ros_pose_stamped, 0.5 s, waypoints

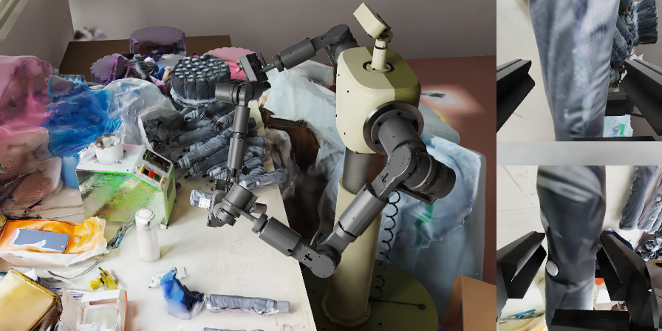R 447 51 186, 20 49 -85, -6 87 49, 47. L 494 44 186, 6 -86 -50, -24 -50 83, 72. Camera 533 1500 1315, -8 -82 -56, -99 10 0
right_pose: {position: {x: 0.4473, y: 0.0510, z: 0.1857}, orientation: {x: -0.001, y: 0.961, z: 0.257, w: 0.103}}
right_gripper: {position: 0.0468}
left_pose: {position: {x: 0.4945, y: 0.0443, z: 0.1858}, orientation: {x: 0.861, y: -0.090, z: 0.085, w: 0.493}}
left_gripper: {position: 0.0721}

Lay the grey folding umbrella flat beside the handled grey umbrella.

right_pose: {position: {x: 0.4449, y: 0.0534, z: 0.1873}, orientation: {x: -0.003, y: 0.961, z: 0.259, w: 0.102}}
right_gripper: {position: 0.0031}
left_pose: {position: {x: 0.4963, y: 0.0450, z: 0.1838}, orientation: {x: 0.862, y: -0.090, z: 0.087, w: 0.491}}
left_gripper: {position: 0.0064}
